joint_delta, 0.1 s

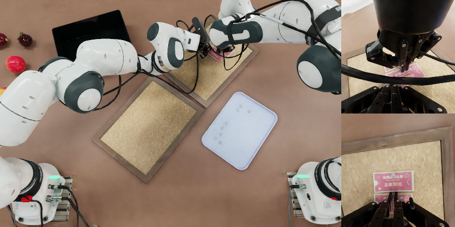R joints 35 42 -8 -98 8 141 72, 587 -203 20, 1 0 -100, -75 -66 -1, 9. L joints -38 74 -20 -59 -38 171 70, 596 -155 21, 24 -69 -68, -94 -33 0, 0. Camera -91 12 1038, 34 1 -94, 0 -100 -1

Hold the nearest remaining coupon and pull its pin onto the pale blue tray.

R508446495463495479505491 L501498500493499500500501
